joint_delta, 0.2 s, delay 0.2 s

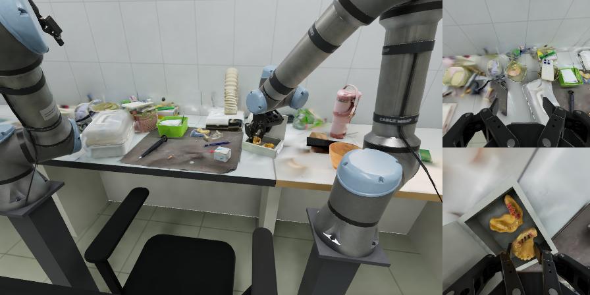R joints -45 -101 -129 -29 88 -170, 443 -257 37, 16 12 -98, -57 82 1, 48. L joints -45 -52 -110 -85 71 42, 374 556 423, 50 2 -87, -2 -100 -3, 88. Camera -445 -232 484, 86 13 -49, 15 -99 0

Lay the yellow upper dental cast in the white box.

R501480493527499502465
